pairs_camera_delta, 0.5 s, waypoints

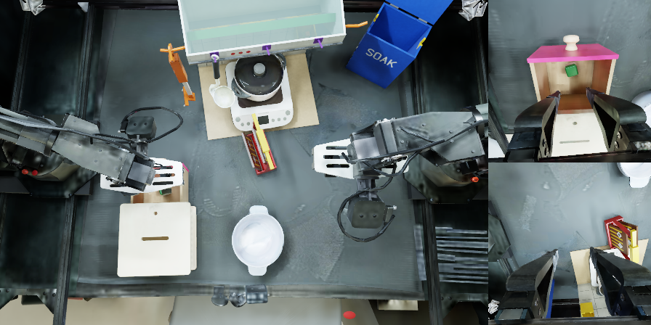R 188 5 677, -1 19 98, -100 -2 -1, 43. L -191 50 760, -1 18 98, 100 -5 2, 35. Camera 870, 0 -20 -98

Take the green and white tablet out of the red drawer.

R: position x=+0 y=+0 z=+0 grip=+1 | L: position x=-3 y=+11 z=+77 rotation rx=+0.0 ry=-0.2 rz=+0.2 grip=+1
